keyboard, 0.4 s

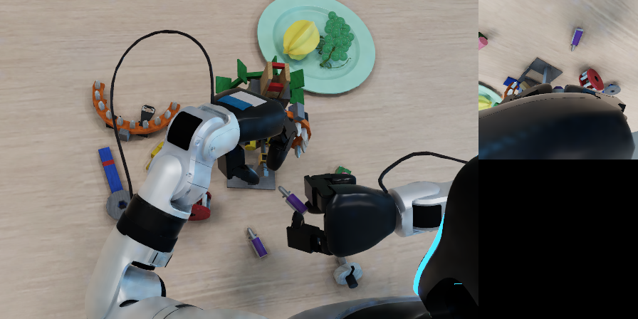R 200 584 205, -30 87 38, -77 1 -64, 14, tips -32 76 131, -33 95 124, -59 42 53. L 136 551 246, 39 79 -48, 77 1 64, 19, tips 24 70 118, 25 97 120, 54 44 49. Camera 728, 17 89 42, 98 -19 0

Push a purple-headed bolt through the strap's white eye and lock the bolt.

R> x14 L> a49 r1 w1 z7
